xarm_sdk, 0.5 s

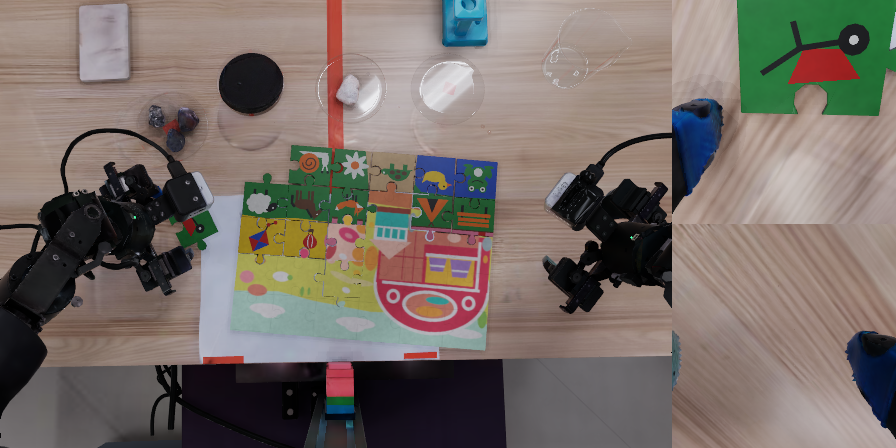R 226 -266 77, 21 23 -95, 76 -64 1, 66. L 255 206 12, 11 -23 -97, -90 -44 0, 68. Camera 160 3 848, 11 0 -99, -2 -100 0
right.set_servo_cartesian([225.9, -266.1, 77.2, 179.5, -18.0, 50.0])
right.set_gripper_position(595)
left.set_servo_cartesian([255.4, 205.6, 12.0, 180.0, -14.8, -64.1])
left.set_gripper_position(616)

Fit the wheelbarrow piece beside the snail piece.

right.set_servo_cartesian([225.7, -266.1, 77.1, 179.5, -18.0, 50.0])
left.set_servo_cartesian([255.8, 203.6, 11.8, 179.7, -15.4, -64.4])
left.set_gripper_position(576)
